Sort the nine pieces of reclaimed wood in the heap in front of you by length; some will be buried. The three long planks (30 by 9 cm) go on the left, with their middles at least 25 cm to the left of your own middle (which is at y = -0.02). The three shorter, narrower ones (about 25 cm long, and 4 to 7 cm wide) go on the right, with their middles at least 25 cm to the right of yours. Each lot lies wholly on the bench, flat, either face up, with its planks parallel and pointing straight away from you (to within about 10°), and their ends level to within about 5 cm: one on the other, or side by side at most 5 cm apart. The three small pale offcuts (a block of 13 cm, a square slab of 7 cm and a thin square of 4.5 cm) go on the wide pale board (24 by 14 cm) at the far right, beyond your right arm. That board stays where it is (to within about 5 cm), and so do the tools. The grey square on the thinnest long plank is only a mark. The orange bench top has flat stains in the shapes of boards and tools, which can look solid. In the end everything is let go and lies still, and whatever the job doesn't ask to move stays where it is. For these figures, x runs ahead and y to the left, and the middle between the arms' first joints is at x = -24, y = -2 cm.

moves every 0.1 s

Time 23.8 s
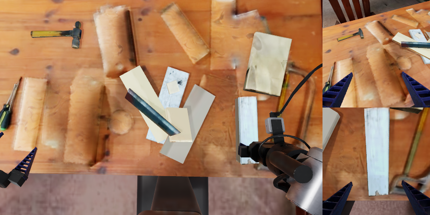C584 R570678235498598521600503500102e620584190 L395636240531558575592500462103e395594127

R480504526501500507500e500525514
R472505533502499509500e497531520
R462504537501497511500e493534527
R452503538500495511500e487536537
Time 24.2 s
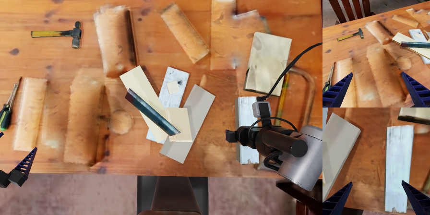C584 R556679248484596522599516503102e618596199 L395636240531558575592500462103e395594127

R443501539500492510500e479534546
R434499536499488509500e470528553
R428496532499485507500e461521558
R424493526499482504500e451512560
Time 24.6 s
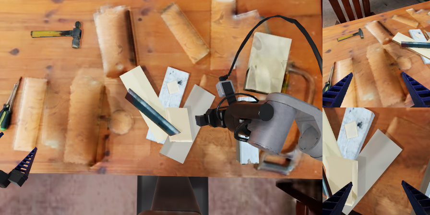C584 R528678260468594516594528521102e604606220 L395636240531558575592500462103e395594127

R423491519499480501500e443502558
R426489513501478497500e436491554
R431489507502478494500e431483546
R439490503503478491500e428476537
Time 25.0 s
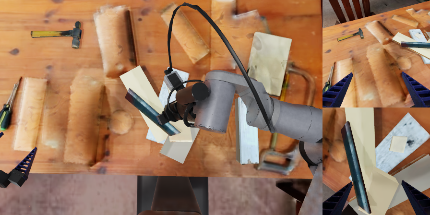C584 R498674264469595506583524550102e578603239 L395636240531558575592500462103e395594127

R448492501505480488500e429472527
R458492500507482487500e433471517
R466493500508484487500e440473508
R474494502508487488500e448476502
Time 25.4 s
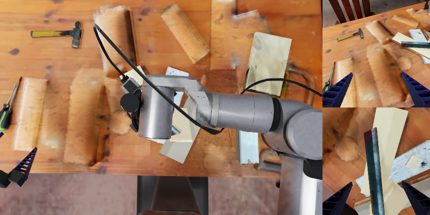C584 R481671263483598509570505571102e553592246 L395636240531558575592500462103e395594127

R481495502507490490500e457480498
R488496503505493492500e469485497
R494497502503496495500e481492497
R499499502502499497500e492497499
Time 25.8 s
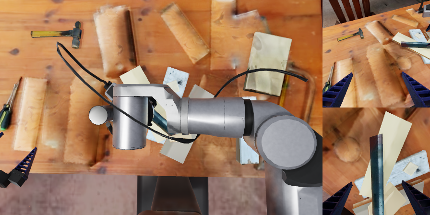C584 R476670263491599514564495577102e541587245 L395636240531558575592500462103e395594127

hold
hold
hold
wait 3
R500507500500500500460
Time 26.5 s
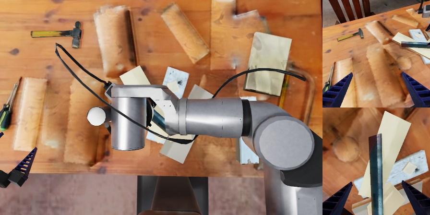C584 R476670263492599515564494577096e541587245 L395636240531558575592500462103e395594127

R501513499500499500460
R503519498500500499471
R503521497500500499490
R503522497
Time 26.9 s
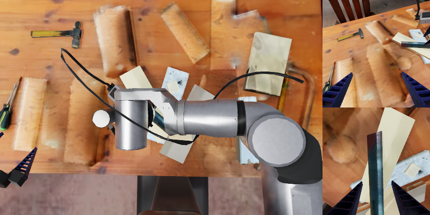C584 R477677263493599516564492577061e540591245 L395636240531558575592500462103e395594127

R504522497
R504519496
R504516495
R502512497
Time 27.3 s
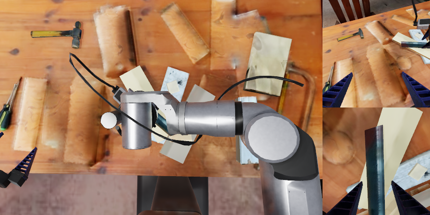C584 R479684263493599516564492577060e541594245 L395636240531558575592500462103e395594127

R502509497
R501504498500499500460
R500502498500500500460
R500501499500500500460
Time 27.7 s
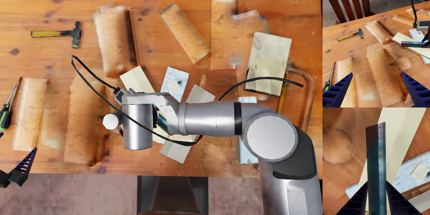C584 R479685262493599516564492577037e541595245 L395636240531558575592500462103e395594127

R500500499499500500463
R500500499499499500463
R500500499500500500463
R499495499
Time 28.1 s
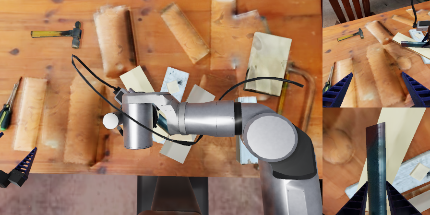C584 R479685262494599515564492577037e542594245 L395636240531558575592500462103e395594127

R499490499
R505475504500501501490
R512463509501504502490
R523461517503507503490
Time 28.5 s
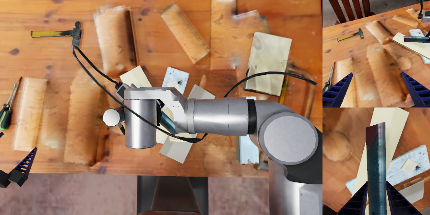C584 R483675265493598517567492574037e546589246 L395636240531558575592500462103e395594127

R530465520504509504490
R521480513503506502490
R505493502
R498499498
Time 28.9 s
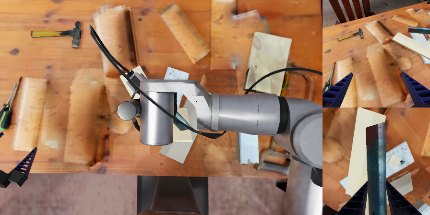C584 R490668270492598520572491569037e554585246 L395636240531558575592500462103e395594127

hold
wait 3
R502500501500501501490e504501500
R510503506500504502490e513503500
R522508512502507504490e526506498
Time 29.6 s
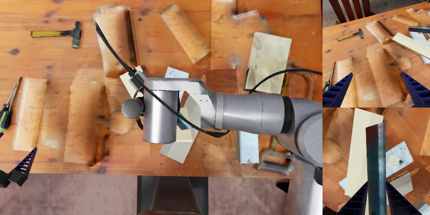C584 R492669272491597522575493566037e558586245 L395636240531558575592500462103e395594127

R534513515503510505490e538508496
R546517514503513505490e547511492
R556521512503515506490e554512486
R563523507503516506490e560512478
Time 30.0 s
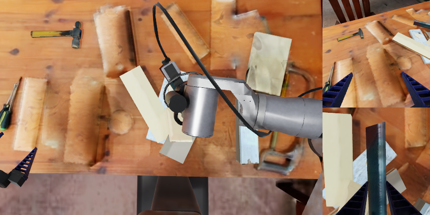C584 R511675279487595530587496550037e577589241 L395636240531558575592500462103e395594127

R569525498503517506490e561510471
R571524489502517506490e560507463
R572523479502517505490e557503456
R569519471502516504490e551498451
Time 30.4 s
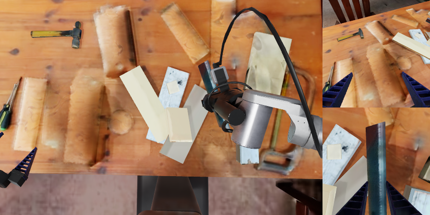C584 R540683276488592538597502526037e601591226 L395636240531558575592500462103e395594127

R564516461500514503490e544493448
R556512457500513503490e536488447
R547508454500512503490e528485449
R538504454499510502490e521482453
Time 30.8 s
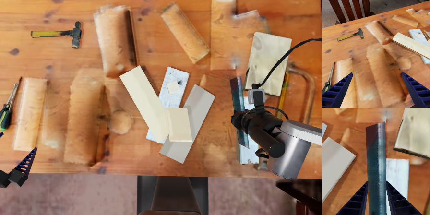C584 R563686261492591542600505508037e615586206 L395636240531558575592500462103e395594127

R530501458499508502490e514481460
R521499464499506502490e508482467
R514499471499505501490e505486476
R507499482e502492486
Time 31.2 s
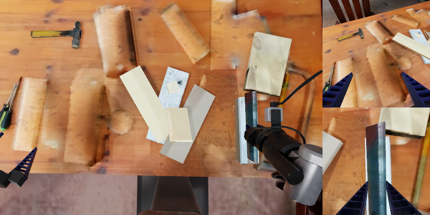C584 R571686249494591542600507500037e619580194 L395636240531558575592500462103e395594127

R502500491e501497494
R500500497
hold
hold
